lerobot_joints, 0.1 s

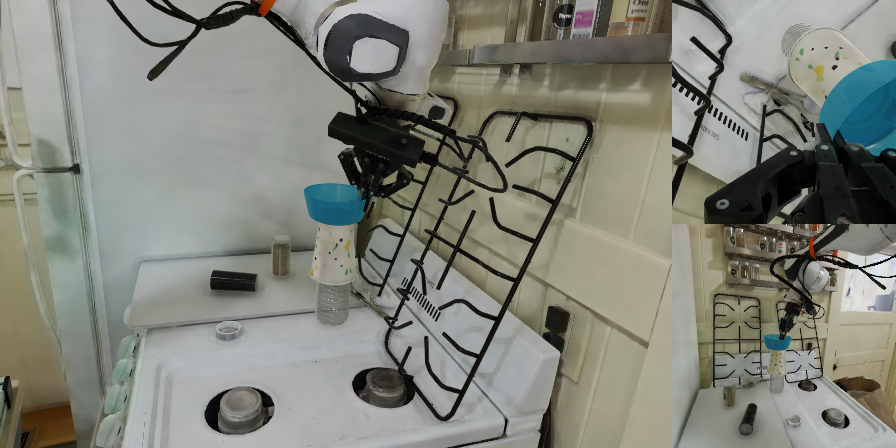R joints 5 19 -2 -95 23 114 -47, 659 118 242, 3 34 -94, -66 72 24, 3. Camera 255 -537 460, 44 84 -32, 89 -45 5
{"j1.pos": 5.4, "j2.pos": 18.8, "j3.pos": -2.2, "j4.pos": -94.6, "j5.pos": 22.9, "j6.pos": 114.1, "j7.pos": -47.4, "grip.pos": 4}

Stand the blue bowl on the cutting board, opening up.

{"j1.pos": 5.7, "j2.pos": 18.2, "j3.pos": -2.4, "j4.pos": -93.9, "j5.pos": 22.2, "j6.pos": 114.0, "j7.pos": -46.4, "grip.pos": 0}
